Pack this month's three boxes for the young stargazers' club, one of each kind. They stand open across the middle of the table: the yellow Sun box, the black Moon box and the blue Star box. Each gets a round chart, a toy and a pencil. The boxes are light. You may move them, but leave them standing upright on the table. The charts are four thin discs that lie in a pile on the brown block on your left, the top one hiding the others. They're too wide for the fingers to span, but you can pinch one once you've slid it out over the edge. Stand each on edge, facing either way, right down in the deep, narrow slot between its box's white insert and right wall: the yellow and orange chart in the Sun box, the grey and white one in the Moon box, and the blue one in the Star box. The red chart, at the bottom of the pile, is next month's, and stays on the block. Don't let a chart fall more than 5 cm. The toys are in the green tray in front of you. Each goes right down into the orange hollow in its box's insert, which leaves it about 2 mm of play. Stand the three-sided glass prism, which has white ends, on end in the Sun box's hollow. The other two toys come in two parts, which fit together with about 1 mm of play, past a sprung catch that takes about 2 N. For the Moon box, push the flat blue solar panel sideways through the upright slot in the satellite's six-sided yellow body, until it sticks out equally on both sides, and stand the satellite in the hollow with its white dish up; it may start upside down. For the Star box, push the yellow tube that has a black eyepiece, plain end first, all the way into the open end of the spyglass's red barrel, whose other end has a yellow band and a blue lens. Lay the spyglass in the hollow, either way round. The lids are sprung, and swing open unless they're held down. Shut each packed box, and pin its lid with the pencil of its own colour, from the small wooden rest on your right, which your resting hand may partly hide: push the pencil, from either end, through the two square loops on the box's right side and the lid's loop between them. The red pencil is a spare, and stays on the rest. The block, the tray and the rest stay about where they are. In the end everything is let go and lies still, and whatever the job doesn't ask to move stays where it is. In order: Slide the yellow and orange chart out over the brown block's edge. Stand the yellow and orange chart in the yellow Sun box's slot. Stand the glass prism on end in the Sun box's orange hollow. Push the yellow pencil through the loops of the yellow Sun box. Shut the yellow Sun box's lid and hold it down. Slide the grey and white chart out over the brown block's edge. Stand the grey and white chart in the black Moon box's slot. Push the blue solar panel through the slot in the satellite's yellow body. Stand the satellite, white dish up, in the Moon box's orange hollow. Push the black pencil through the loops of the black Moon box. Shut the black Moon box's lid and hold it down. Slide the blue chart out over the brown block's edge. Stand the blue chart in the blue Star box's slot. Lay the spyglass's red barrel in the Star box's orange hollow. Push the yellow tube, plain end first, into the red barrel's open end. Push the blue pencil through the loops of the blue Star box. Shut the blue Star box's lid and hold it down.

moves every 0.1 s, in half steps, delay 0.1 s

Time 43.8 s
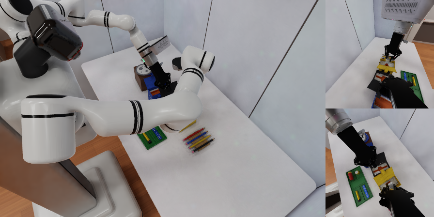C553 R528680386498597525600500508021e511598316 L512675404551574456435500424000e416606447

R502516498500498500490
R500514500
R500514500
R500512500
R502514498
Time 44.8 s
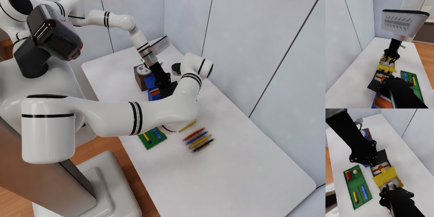C553 R528686386498597525600500509021e509601317 L512675404551574456435500424000e416606447

R500516498
R500516500
R500514500
R500514500
R500514498
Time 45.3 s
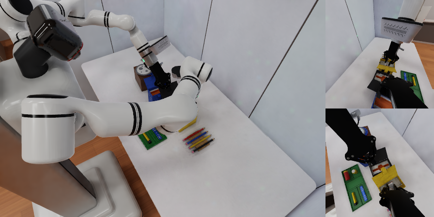C553 R528690386498597525600500509021e508602318 L512675404551574456435500424000e416606447

R500512498
R500506498
R502502500
hold
hold
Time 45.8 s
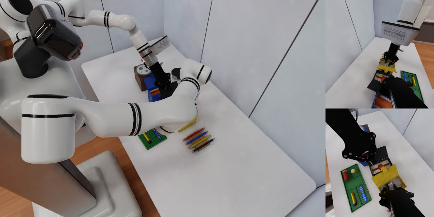C553 R528691386498597525600500509021e508603318 L512675404551574456435500424000e416606447

hold
hold
R500500500500500502514
hold
hold
R498498502500498500494
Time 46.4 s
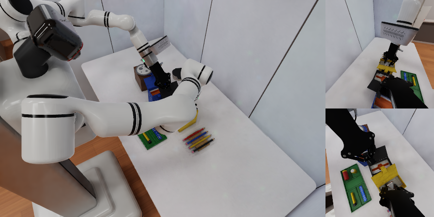C553 R528692386497597525600501509031e508603318 L512675404551574456435500424000e416606447

R498498502500498500491
R498500500500500500493
hold
hold
hold
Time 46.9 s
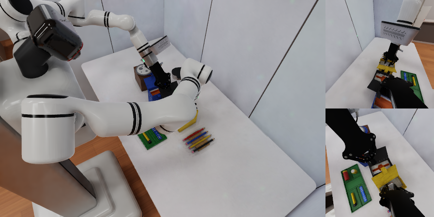C553 R528691386497597525600500510025e508602318 L512675404551574456435500424000e416606447

hold
R502460498
R502420500
R511444475506510498495
R513490445510522497495
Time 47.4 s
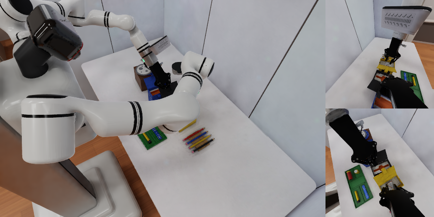C553 R527683386497597526600501508024e510600315 L512675404551574456435500424000e416606447

R513520423506526500500
R516520427508526498500
R514520429510526497500
R514520433506524500500
R514524441504530502500
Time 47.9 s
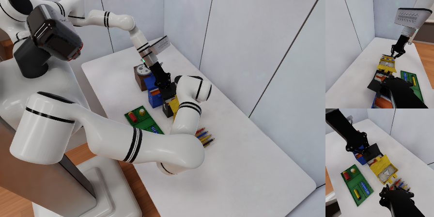C553 R529686370504595532599500487021e509606293 L512675404551574456435500424000e416606447

R517530447506536504500e469534446
R517540449502538508500e468536462
R514544461501538510500
R510540473501536512500
R511538475501536512500
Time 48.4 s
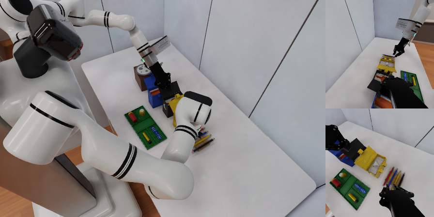C553 R533695358509594532590506456021e503613283 L512675404551574456435500424000e416606447

R507522488500522506500
R503520490500522506500
R503522490502530506500
R503520488500522506500
R500516492500520504500
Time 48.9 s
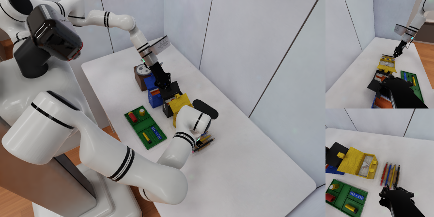C553 R535701353510595530576512436021e500616283 L512675404551574456435500424000e416606447

R500512496502524504500
R496512496502522504500
R498508498500514502500
R498506498500512502500
R498508496502518504500
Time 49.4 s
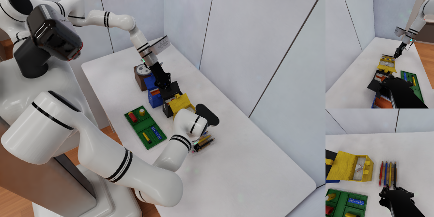C553 R534704352512595529563515424021e498619282 L512675404551574456435500424000e416606447

R496510494502520504500
R496510496500518504500
R498504500500510502500
hold
hold
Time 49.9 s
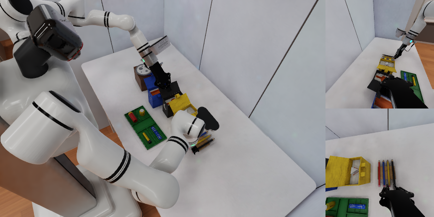C553 R534706351513595527552517417021e496621283 L512675404551574456435500424000e416606447

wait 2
R500508504
R500516506
R500518506
R502514508
R502510508
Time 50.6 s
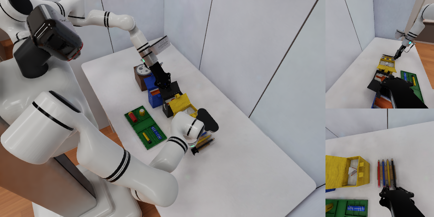C553 R534709351513595527552517416021e495622284 L512675404551574456435500424000e416606447

R502510506
R502512506
R504512506
R502506506502498500479
R502500506502498500479
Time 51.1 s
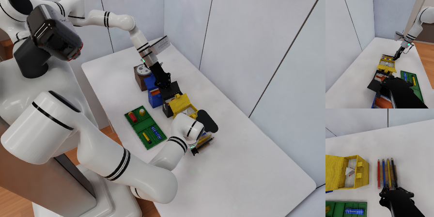C553 R534712352513595527552517416016e495623285 L512675404551574456435500424000e416606447

R500500504500500500489
R502500500500500498493
R502500500500500498493
R500500500500500500493
hold
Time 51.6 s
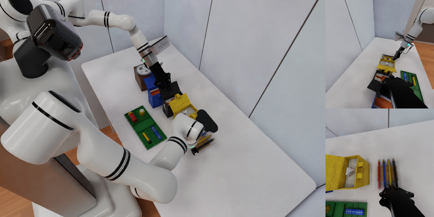C553 R534712352513595528552517416007e495622285 L512675404551574456435500424000e417607447

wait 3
R496472496 L502508498500496502500
R492444493 L506514496
R478436501 L506514494502498500500
R462446508502500502493 L506510496502496500500
R453450517 L504510496
R472470506 L502506498
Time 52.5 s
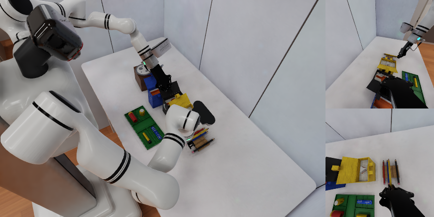C553 R528699355512595529552519417007e496621281 L513678403552575459438500422000e417607446

R462484500506496504493 L504514496502496502500
R442488498512498507493 L508520494502492504500
R426488497515498511493e453522461 L509522489502494502500
R454494497508500507493 L510512493
R458498497508498507493 L508514496
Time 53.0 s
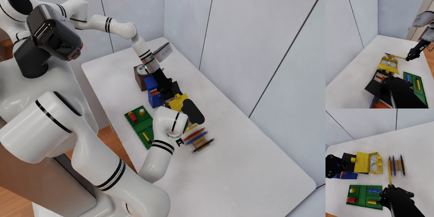C553 R516694355507593537553528420007e490623276 L514681402552576462441500419000e419609444

R454494499510498507493 L510516495500498500500
R454496497508500507493 L507516492
R464498496506498506493 L508512494
R470498498506498506493 L506510496
R474498500506500504493 L504508496500498502500
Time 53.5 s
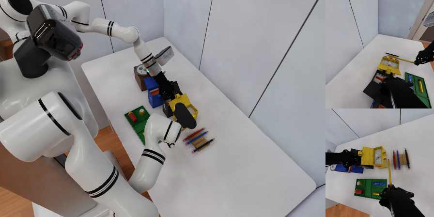C553 R506693355502590543553536423007e484625271 L516685401553576462442500419000e421610442

R480498497 L504508496
R488500499502500502493 L504504500
R496500504504500502493 L502504500
R500498508 L502504500
R501498510504500504493 L504506498
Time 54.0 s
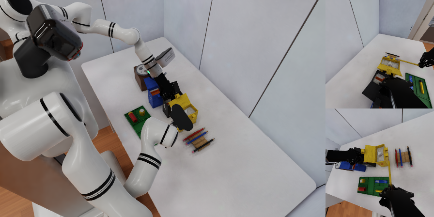C553 R503693355500589546552539424007e482625269 L517686400552577463443499418000e422611441

R501498512 L504506498
R503498512504500502493 L504506498
R501498510 L502504500
R500498506
hold
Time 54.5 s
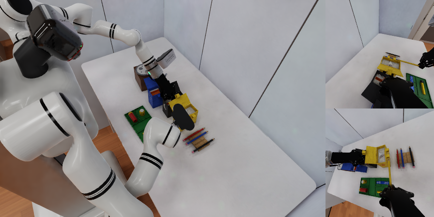C553 R503693357499588548552542425007e482625270 L518687400552577463443499418000e423611440

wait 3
R506500506 L500498498
R513500511 L502496496
R515500515500498502493 L502494496
R515500515 L502494498
R511500509 L511482487
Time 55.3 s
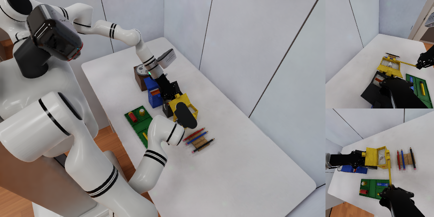C553 R505693360498588548552542426007e484625272 L518686399552576463443499418000e424611440

R504500504 L521468477
L528470464
R502498502 L528482460
R502498504 L527496454
L531502454
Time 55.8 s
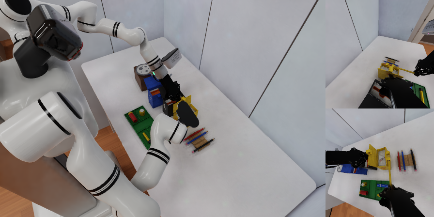C553 R507693360497588548552543426007e486625273 L524681392552577463443499418000e429608438

R502500502 L531508454
L531510454
R502500502 L524520460
L518530467
R502500502 L507526478
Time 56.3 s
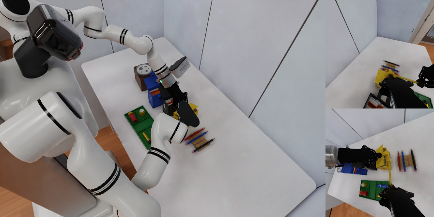C553 R507693361497588548552542426007e486625273 L531685383553577463443500418000e437609430

R502500502 L501516486
R506498504 L500508496
R508500507
R519500513
R527500520
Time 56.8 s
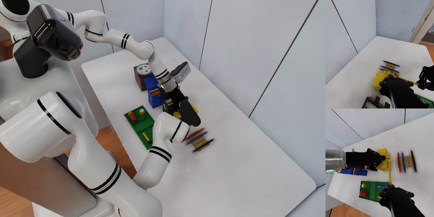C553 R508693362497588548552542426007e487625275 L532688380552577463442500418000e438611426

R534498524
R532498524
R517498515
R515500513
R517500513
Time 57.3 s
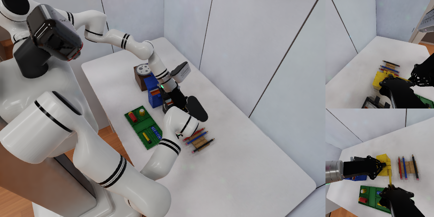C553 R515693366497588548552542426007e492623280 L532688380553576463443500418000e438611426

R521498515
R511498509
R508500507
R508500507
R510500507
